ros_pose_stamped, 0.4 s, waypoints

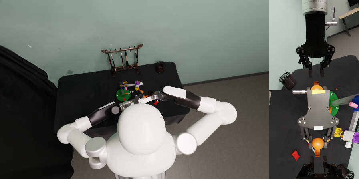R 381 -114 241, 36 30 -88, 86 25 43, 21. L 385 -73 208, 36 -92 -16, -86 -26 -44, 31. Camera -40 21 1267, 43 -2 -90, -10 -99 -2
right_pose: {position: {x: 0.3808, y: -0.1143, z: 0.2409}, orientation: {x: 0.566, y: 0.789, z: 0.232, w: 0.060}}
right_gripper: {position: 0.0212}
left_pose: {position: {x: 0.3854, y: -0.0735, z: 0.2082}, orientation: {x: 0.514, y: -0.562, z: 0.603, w: 0.235}}
left_gripper: {position: 0.0313}

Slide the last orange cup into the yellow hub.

right_pose: {position: {x: 0.3808, y: -0.1144, z: 0.2414}, orientation: {x: 0.566, y: 0.788, z: 0.233, w: 0.061}}
right_gripper: {position: 0.0228}
left_pose: {position: {x: 0.4098, y: -0.0491, z: 0.1926}, orientation: {x: 0.433, y: -0.610, z: 0.652, w: 0.121}}
left_gripper: {position: 0.0000}
